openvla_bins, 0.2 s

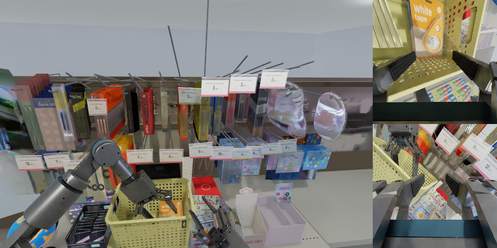R 41 271 580, -40 -26 88, 70 -70 12, 51. L -77 343 655, 46 78 42, 88 -47 -8, 84. Base. Camera 745, 2 -94 -34

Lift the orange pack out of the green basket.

127 130 129 128 128 128 138 128 129 129 128 128 128 229 128 128 128
